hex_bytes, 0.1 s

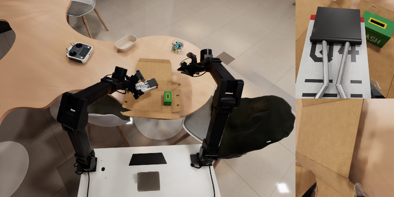R 218 751 673, -63 67 39, 75 65 10, 39. L -36 760 543, 68 66 32, 42 1 -91, 70. Camera 875, 0 85 53, 100 -1 0

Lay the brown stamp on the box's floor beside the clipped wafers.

85686C80F77582B7CA8EB7D97EF84778E80686D546
